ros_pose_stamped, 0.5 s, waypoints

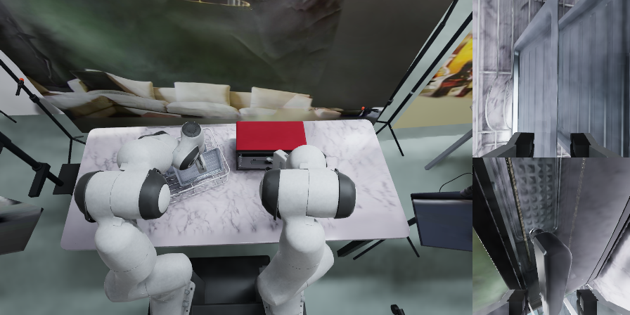R 467 -204 161, 72 61 -33, -42 2 -91, 37. L 527 125 162, 18 8 -98, 91 36 20, 28. Camera -113 -40 1241, 50 -2 -87, -4 -100 0
right_pose: {position: {x: 0.4671, y: -0.2041, z: 0.1608}, orientation: {x: -0.681, y: 0.447, z: -0.166, w: 0.556}}
right_gripper: {position: 0.0375}
left_pose: {position: {x: 0.5269, y: 0.1247, z: 0.1622}, orientation: {x: 0.559, y: 0.823, z: 0.085, w: 0.052}}
left_gripper: {position: 0.0279}

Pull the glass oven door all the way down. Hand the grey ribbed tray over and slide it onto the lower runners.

right_pose: {position: {x: 0.4779, y: -0.1955, z: 0.1565}, orientation: {x: -0.680, y: 0.449, z: -0.163, w: 0.556}}
right_gripper: {position: 0.0376}
left_pose: {position: {x: 0.5304, y: 0.1250, z: 0.1486}, orientation: {x: 0.558, y: 0.824, z: 0.085, w: 0.053}}
left_gripper: {position: 0.0297}
